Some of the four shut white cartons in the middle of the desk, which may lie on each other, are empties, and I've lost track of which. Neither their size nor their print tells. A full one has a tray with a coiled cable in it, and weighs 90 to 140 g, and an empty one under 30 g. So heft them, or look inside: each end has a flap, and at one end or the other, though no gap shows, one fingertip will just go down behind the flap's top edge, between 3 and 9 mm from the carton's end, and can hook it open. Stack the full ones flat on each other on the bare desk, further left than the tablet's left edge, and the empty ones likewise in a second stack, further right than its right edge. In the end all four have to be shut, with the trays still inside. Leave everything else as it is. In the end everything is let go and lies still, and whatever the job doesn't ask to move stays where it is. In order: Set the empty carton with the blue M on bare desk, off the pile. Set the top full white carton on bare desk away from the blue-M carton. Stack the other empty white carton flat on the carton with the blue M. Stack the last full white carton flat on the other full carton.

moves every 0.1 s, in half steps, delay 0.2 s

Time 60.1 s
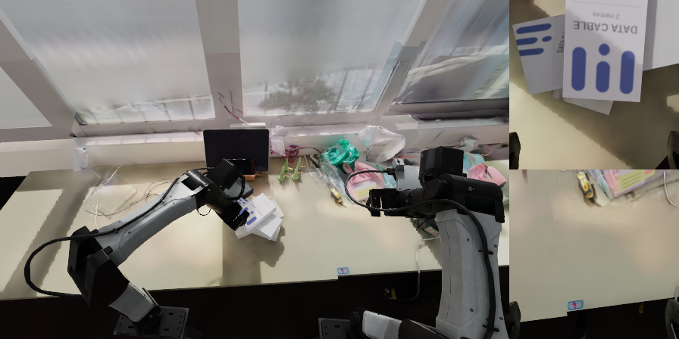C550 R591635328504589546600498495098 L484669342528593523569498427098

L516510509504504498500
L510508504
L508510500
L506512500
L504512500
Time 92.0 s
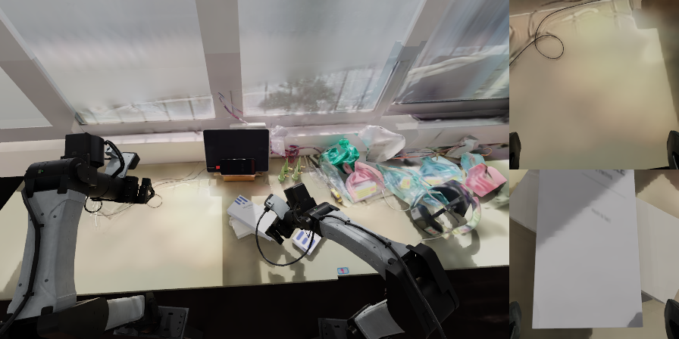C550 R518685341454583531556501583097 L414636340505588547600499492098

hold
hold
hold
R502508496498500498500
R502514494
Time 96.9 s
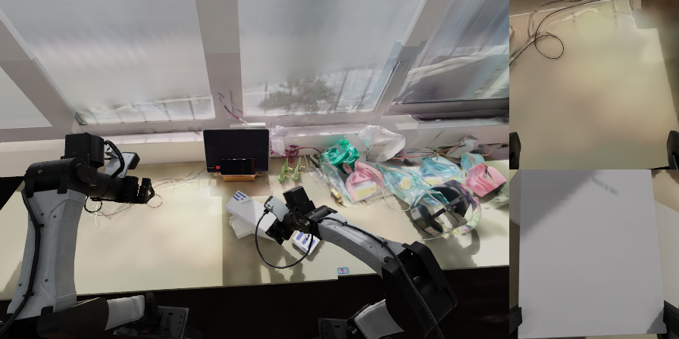C550 R518687341454582533557500582085 L414636340505588547600499492098

R509544486488500495490
R509544486488500495490
R509544486488500495490
R509544486488500495490
R509538488490500494490
R506522492
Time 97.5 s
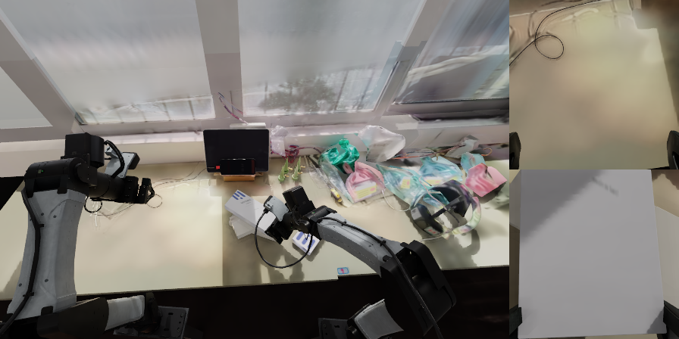C550 R518688342453582532557500582085 L414636340505588547600499492098

R502508496
hold
R500502500500500500514
R500500500500500500510
R500500500500500500506
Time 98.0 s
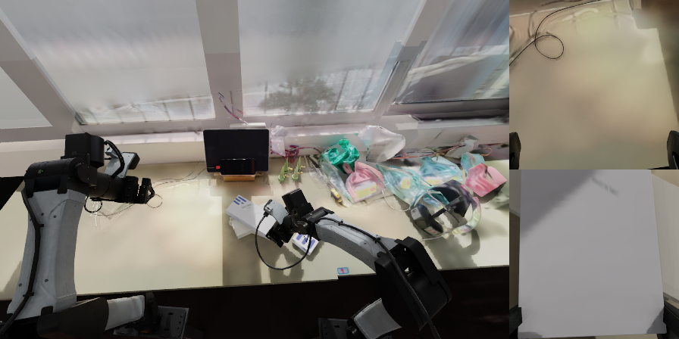C550 R518692340455584530557502582086 L414636340505588547600499492098

hold
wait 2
R502502500500500498495
R502502500500500498495
R502502500500500498495
R502502500500500498495
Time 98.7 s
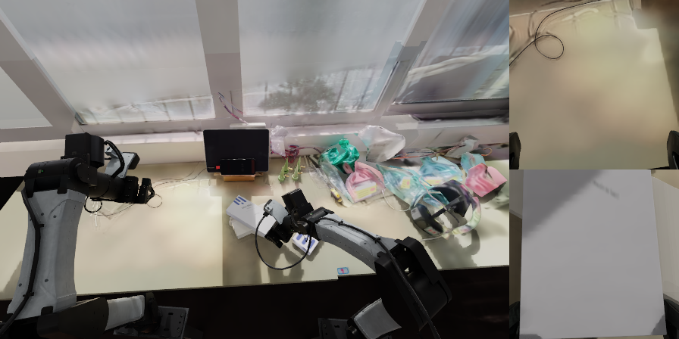C550 R518692340454584530556502583091 L414636340505588547600499492098

R502502500500500498495
hold
hold
hold
hold
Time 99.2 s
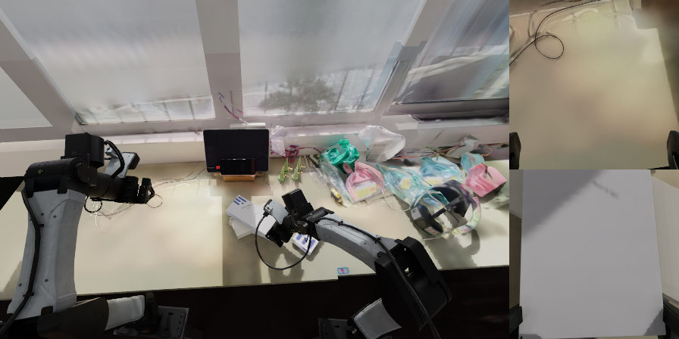C550 R518692340454584530556502582085 L414636340505588547600499492098

R500496504502500500500
R500490506
R498480508504500502500
R496470510506500502500
R494462510506500502500
R494454510506500504500
R494458508506500504500
R496462506506500504500
R494464508506500504500
R492462510508500506500
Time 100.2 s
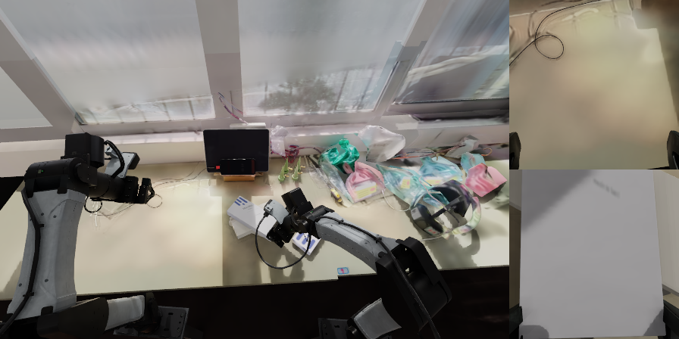C550 R519691339456586527557503582085 L414636340505588547600499492098

R491460512510500506500
R491460514510500506500
R493462514510500506500
R493462514510500508500
R493464512510500508500
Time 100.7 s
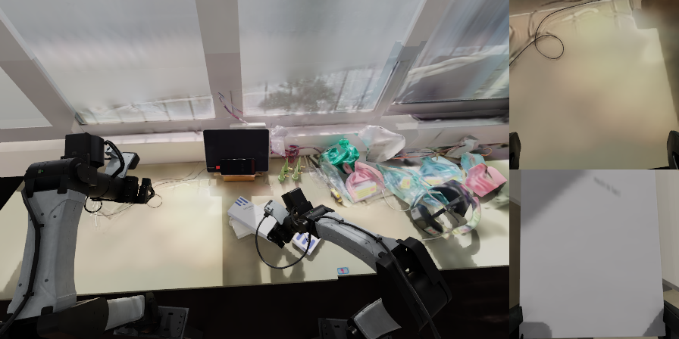C550 R519691339457586526557504582085 L414636340505588547600499492098

R492470510508500506500
R492480508504500504500
R496494504
hold
R500504498
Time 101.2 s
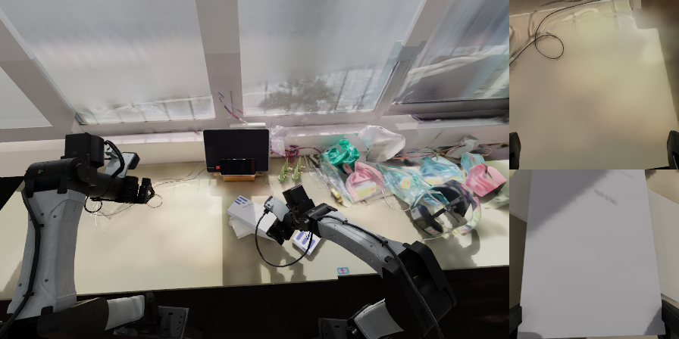C550 R518687341455584530557501582085 L414636340505588547600499492098

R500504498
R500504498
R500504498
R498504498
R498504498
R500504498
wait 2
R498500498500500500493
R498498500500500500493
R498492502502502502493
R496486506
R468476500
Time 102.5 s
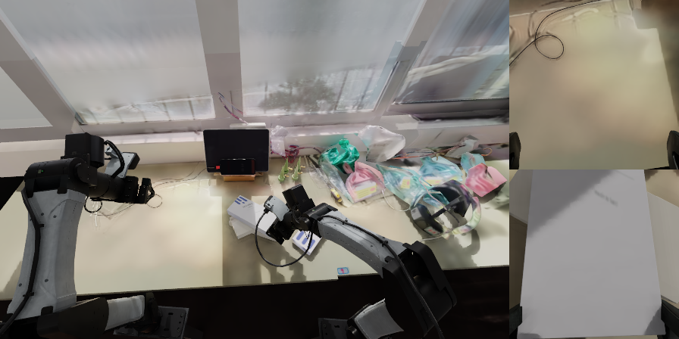C550 R518686341455584530557501582085 L414636340505588547600499492098

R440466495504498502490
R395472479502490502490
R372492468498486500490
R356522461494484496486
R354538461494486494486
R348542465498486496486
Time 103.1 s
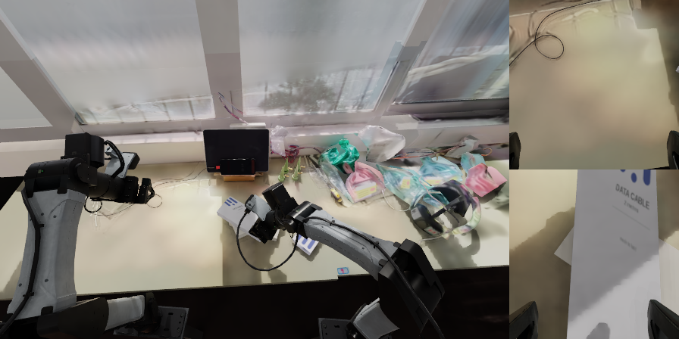C550 R499679337448581528548501588072 L414636340505588547600499492098

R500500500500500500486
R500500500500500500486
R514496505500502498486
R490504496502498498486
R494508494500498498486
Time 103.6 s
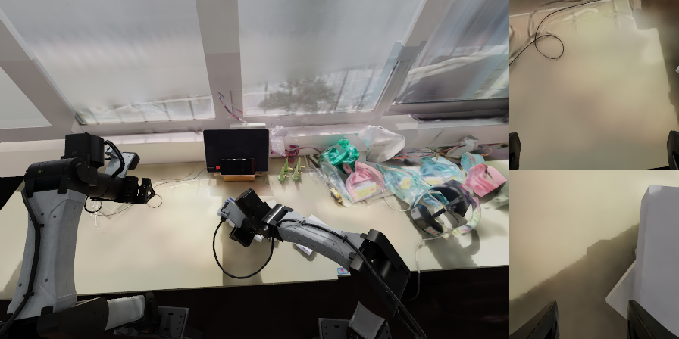C550 R483682332446581521541503591045 L414636340505588547600499492098

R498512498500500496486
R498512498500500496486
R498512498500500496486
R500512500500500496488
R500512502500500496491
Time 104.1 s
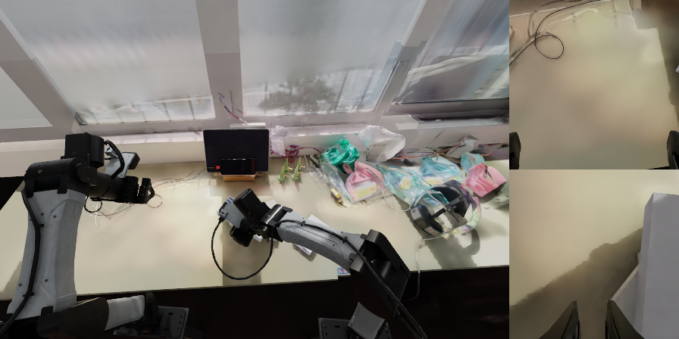C550 R482681332445581521540503591017 L414636340505588547600499492098

R502508502500500498493
R502504502
hold
hold
R512494501504502500540
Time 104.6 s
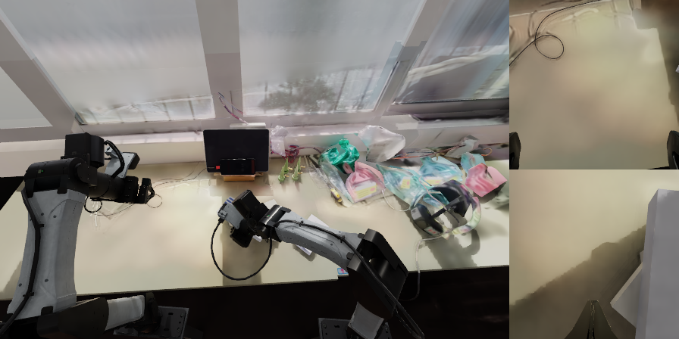C550 R482682331446582521540503592000 L414636340505588547600499492098

R522486503506502500540
R556474507506506504540
R588462508506510508540
R619456514507516512540
R629460520507518514529
R611484513505516512514
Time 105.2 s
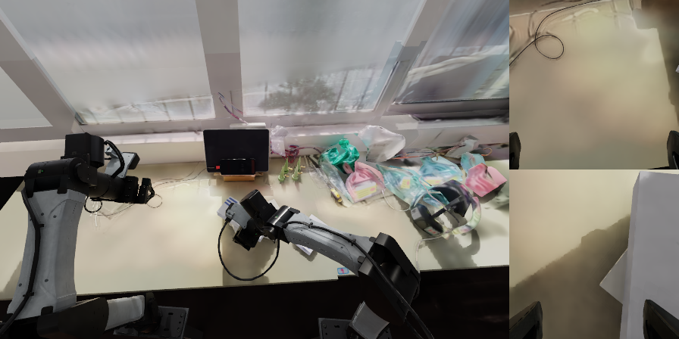C550 R490680332447581525544501590076 L414636340505588547600499492098

R590504506504512510505
R554512499502506508500
R532508498502502508500
R512498497504498508500
R506492498504498508500
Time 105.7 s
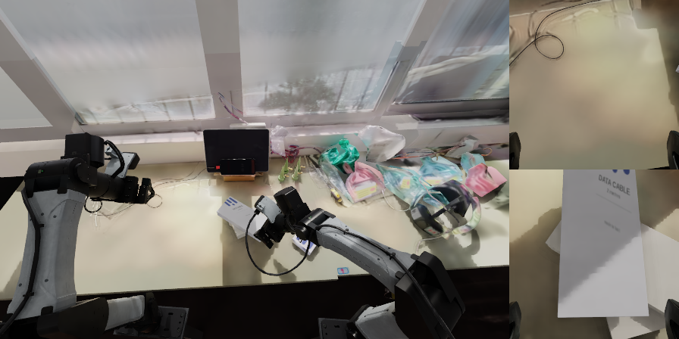C550 R508678337446577535555500584098 L414636340505588547600499492098

R506490496504498506500
R508492494502498506500
R510494492
R510494492
R510496492
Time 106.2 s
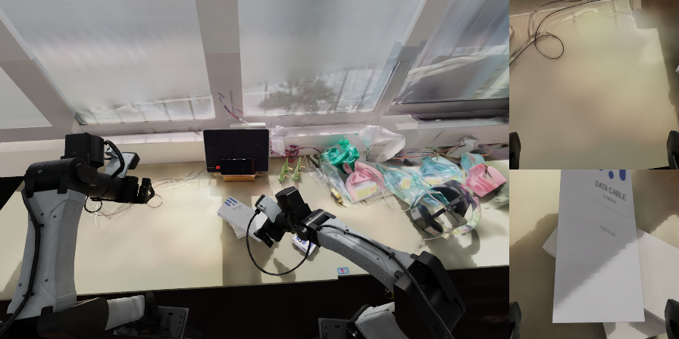C550 R508678338445575536554500584098 L414636340505588547600499492098

R510496492
R508496494
R504498496
hold
hold
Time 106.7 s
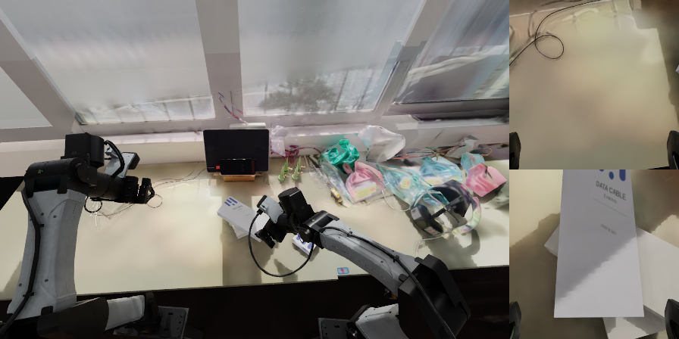C550 R509678337443574536554500584098 L414636340505588547600499492098

hold
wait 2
R496518504496502498500
R492536510492502494500
R493552512490502494500
R491564512490504494500
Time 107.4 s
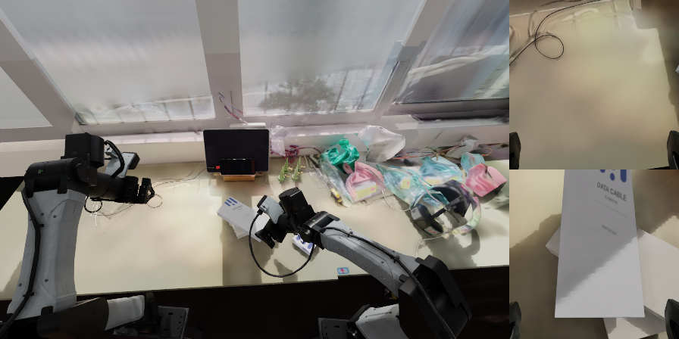C550 R509678337443574536554500584098 L414636340505588547600499492098

R492558510494504498500
R498558504494502496500
R496544504496502498500
R492524510500502502500
R494514508
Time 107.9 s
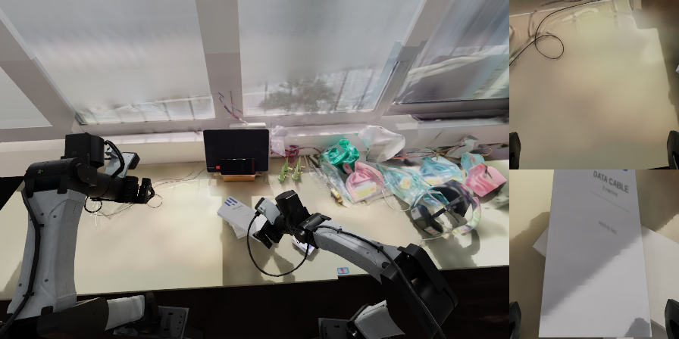C550 R507685340443574536554500584098 L414636340505588547600499492098

R498520502494502498500
R500524498492502496500
R500522500492502496500
R500522500494502496500
R500522500494502496500
R500518500494502498500
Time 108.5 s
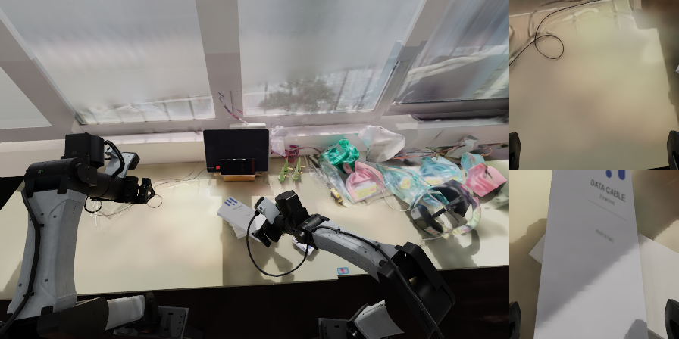C550 R506685341441572538554499584098 L414636340505588547600499492098

R500510500
hold
hold
hold
hold
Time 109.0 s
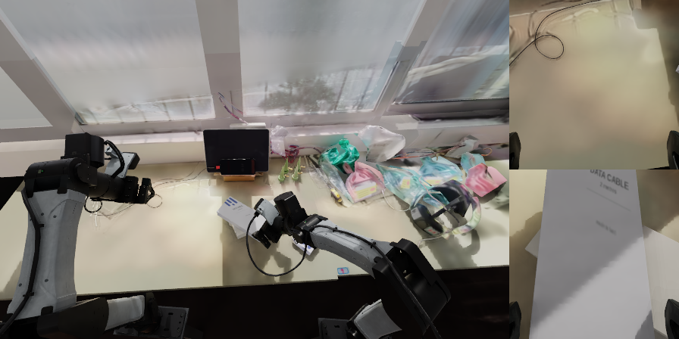C550 R506687341442573536554501584098 L414636340505588547600499492098

R500504498500500498500
R502510496498500498500
R502514498
R502516496
R502518496
R502520496
R504526494
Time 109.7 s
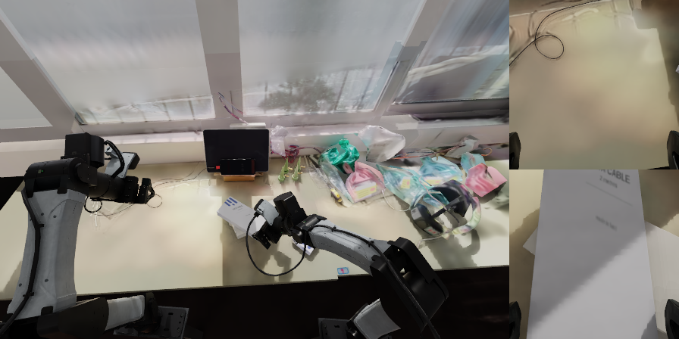C550 R507689341443574536554502584098 L414636340505588547600499492098

R506530494498500498500
R502518498
R498506502502500500500
R498498504504500502493
R498496502504500502493
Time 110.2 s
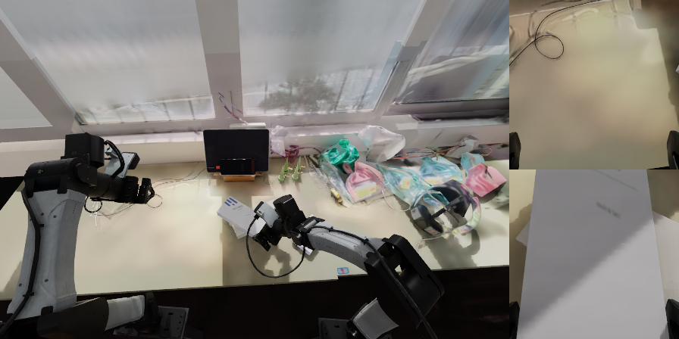C550 R507692340443575535555502584098 L414636340505588547600499492098

R500500500502500500486
R500500500502500500486
R500500500502500500486
R500500500502500500486
R500500500502500500493
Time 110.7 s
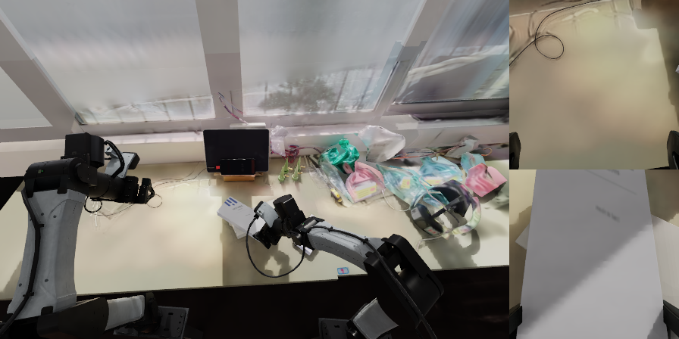C550 R506692341443574536555502584085 L414636340505588547600499492098

R500502500502500500493
R500494502504500500493
R498486504504500502490
R496476504
R496466506506500504490
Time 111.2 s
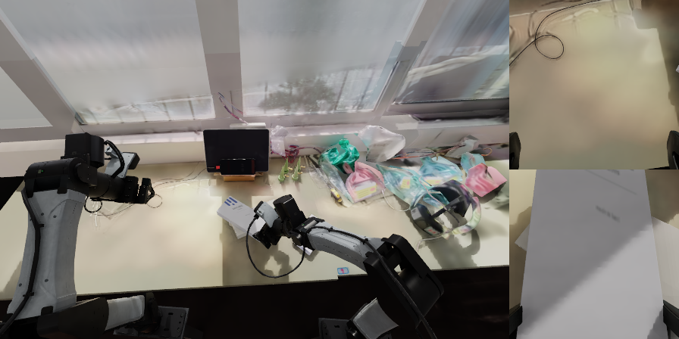C550 R506692341443573536555501584085 L414636340505588547600499492098

R494458506506500504490
R494450506506500504490
R496454504504500502490
R496460504504500502490
R494462506
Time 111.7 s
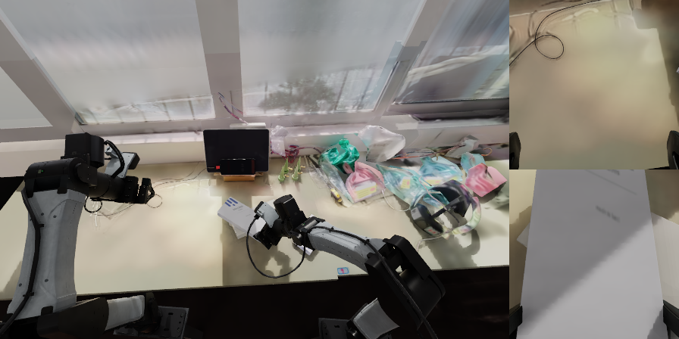C550 R507692340443575535555502584085 L414636340505588547600499492098

R494462508506500504490
R494462508506500504490
R494462508506500504490
R492464508506500504490
R492464508506500504490
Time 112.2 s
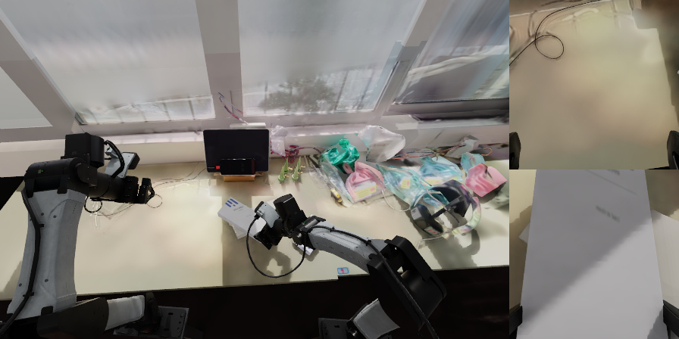C550 R507692340444575534555502584085 L414636340505588547600499492098

R492466510508500504490
R492470510508500504490
R494478508506500504490
R496490504
hold
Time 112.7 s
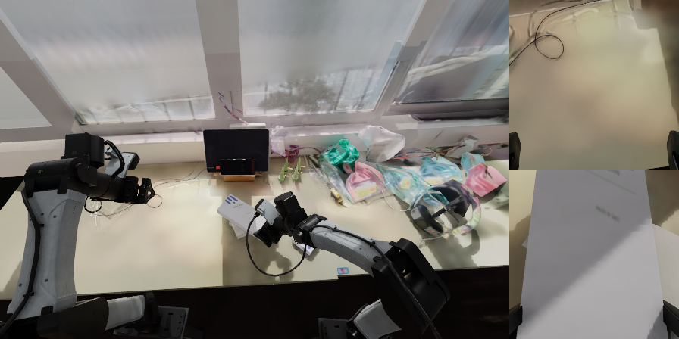C550 R507688341444574536555501583085 L414636340505588547600499492098

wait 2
R496490504
R494480508504502502490
R470472503504500502490
R450470496502498502490
R407480478500490500490
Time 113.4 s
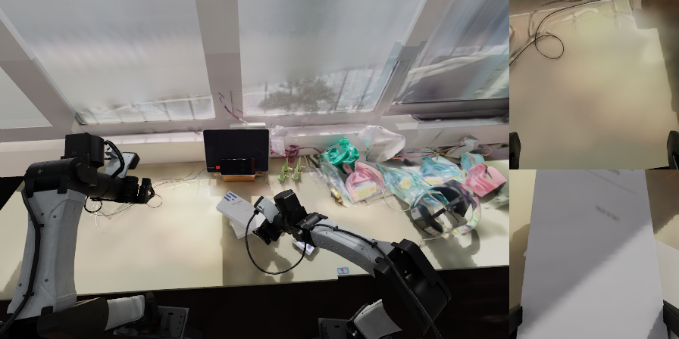C550 R506685342443573538555500583085 L414636340505588547600499492098

R378498466494484496490
R360530457490482492490
R356550455490482490490
R354558459492482492490
R352560461494482492490
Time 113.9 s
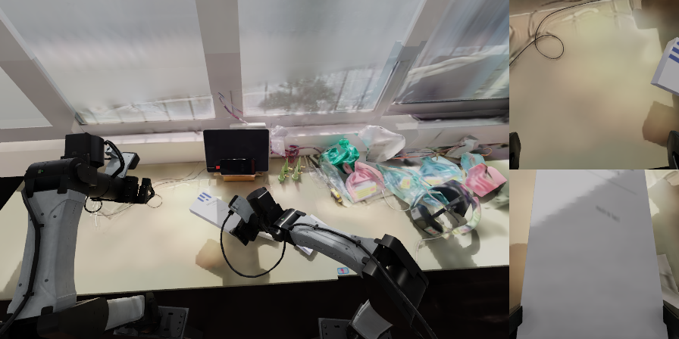C550 R483678337437570533545499589085 L414636340505588547600499492098

R350560465496484494490
R350562465496484496490
R362566467496484496490
R374574468496484494490
R388582469496486492490
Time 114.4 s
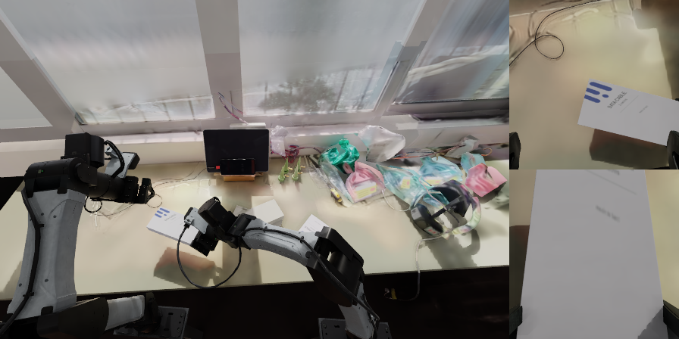C550 R449683330432570523531499595085 L414636340505588547600499492098

R398588471498488492490
R419594472496490490490
R435598473496490490490
R467600480493494486490
R491602482493496482490
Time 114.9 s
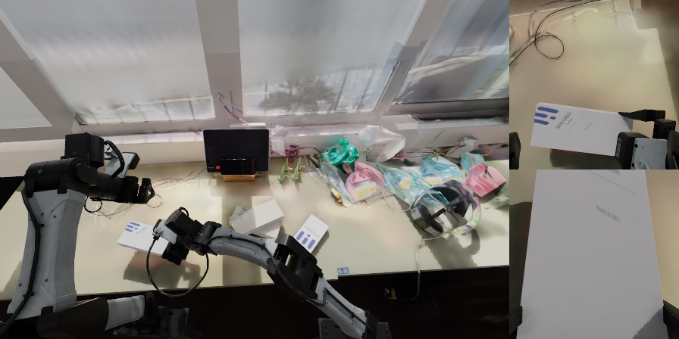C550 R426693325431570516521500598085 L414636340505588547600499492098

R501586484493498484490
R501570488498498490490
R500552490498498494490
R498546492
R502548492498498494490
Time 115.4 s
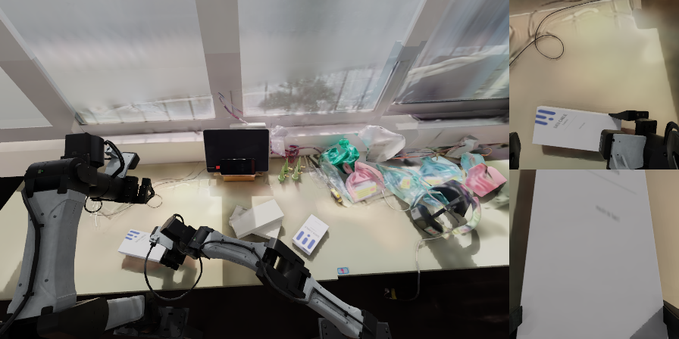C550 R423701324434574513520501598085 L414636340505588547600499492098

R502548492498498494490
R502548490498498494490
R504550490498498492490
R504550490498498492490
R504546490498498492490
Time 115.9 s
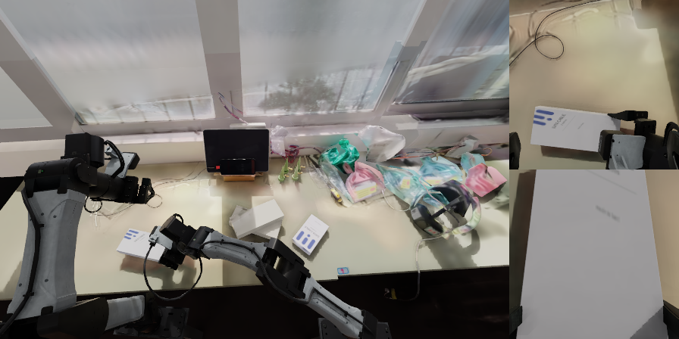C550 R422701324433573513520500598085 L414636340505588547600499492098

R504532492
R502514496
R502506498
R502506500
R502506500
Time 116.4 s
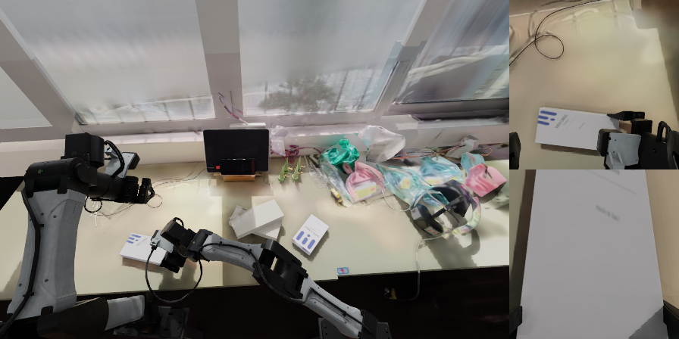C550 R422706323435575512519501598085 L414636340505588547600499492098

R502506500
R502504500
R502506500
R502504500
R502504500
R502504500
R502504500
R502504500500500500514
R502504500500500500514
R502504500500500500510
R504506500
R504506500
R502504500
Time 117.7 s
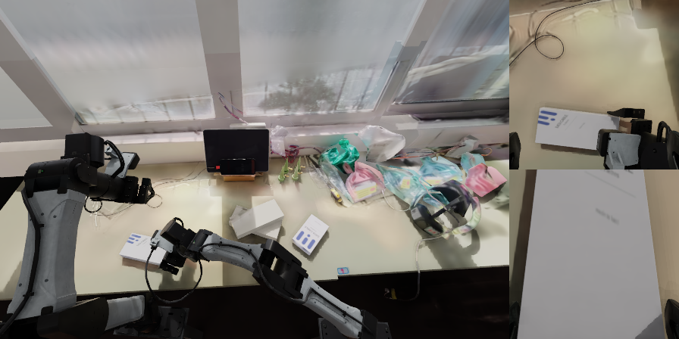C550 R422706323435575512519501598097 L414636340505588547600499492098

R500486500
R498474502502500504500
R498446504502502506500
R500418508504504508500
R528396509502510504500
R553372509502516502500
R593354512502526502500
